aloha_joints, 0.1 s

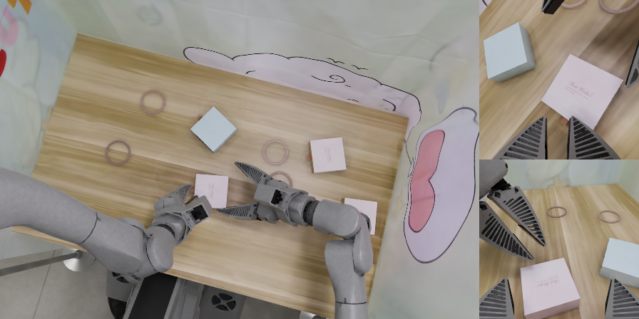R joints -59 -55 -19 -96 21 -12 73, 452 -133 104, 6 79 -61, 99 -10 -3, 119. L joints -41 3 133 -120 -144 8 56, 412 -34 79, 43 -2 -90, -68 -66 -32, 26. Camera 388 -177 1198, 13 4 -99, 25 -97 0
[-0.718, 0.051, 2.323, -2.096, -2.516, 0.147, 0.969, 0.22, -1.029, -0.963, -0.329, -1.667, 0.361, -0.218, 1.274, 0.99]

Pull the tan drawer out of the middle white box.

[-0.784, 0.144, 2.392, -2.139, -2.315, 0.257, 0.746, 0.22, -0.963, -0.988, -0.444, -1.681, 0.286, -0.067, 1.271, 0.99]
